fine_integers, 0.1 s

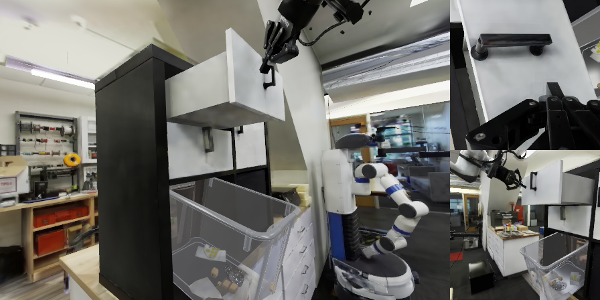R 530 89 618, 73 -47 -49, -39 29 -87, 0. Camera 370 518 398, 57 -82 5, -82 -57 -6
52993,8894,61784,-10886,20786,-12023,0

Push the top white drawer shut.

53909,8940,61211,-10988,20786,-12002,28
